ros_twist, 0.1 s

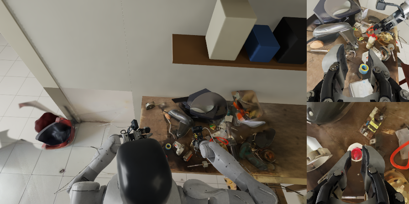R 384 -372 116, 58 6 -81, 14 -99 3, 15. L 410 -45 206, 30 -95 4, -93 -28 25, 35. Camera -89 -23 1294, 56 -3 -83, -2 -100 3

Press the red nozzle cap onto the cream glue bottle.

right_twist: {linear: {x: 0.006, y: 0.000, z: -0.006}, angular: {x: 0.00, y: 0.00, z: 0.00}}
right_gripper: {position: 0.008}
left_twist: {linear: {x: 0.000, y: 0.000, z: 0.000}, angular: {x: 0.00, y: 0.00, z: 0.00}}
left_gripper: {position: 0.036}
